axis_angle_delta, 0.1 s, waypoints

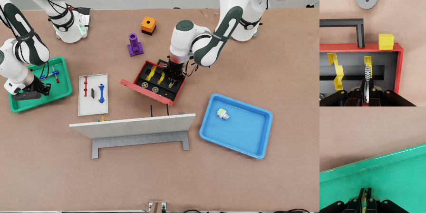R 409 -606 25, 0 0 -100, 10 -99 0, 9. L 353 89 50, 21 -10 -97, 45 90 1, 9. Camera 850 35 1043, -33 -1 -94, 0 100 -1

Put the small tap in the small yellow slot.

right position: 0.0 0.0 0.0; rotation: -0.72 0.54 -0.43 0.5; gripper: 0.0
left position: -0.3 0.1 -1.0; rotation: -0.13 0.60 0.79 0.8; gripper: 0.0
